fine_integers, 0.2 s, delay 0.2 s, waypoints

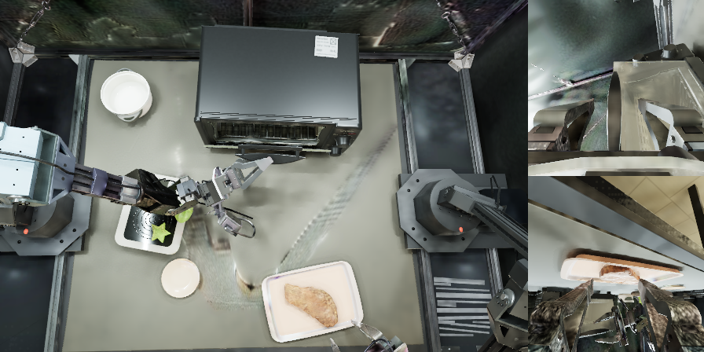R -276 -213 44, 61 47 -64, -60 80 0, 55. L 80 -40 170, 33 -93 15, 35 -2 -94, 55. Camera -123 -2 870, 24 -4 -97, -1 -100 4
-27640,-21256,4360,-7248,21683,3462,5540,7992,-4034,17018,-101,17773,-19462,5475

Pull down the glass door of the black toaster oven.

-26979,-20839,3451,-7263,21693,3445,5540,8115,-3836,17251,-3420,19302,-19355,5540
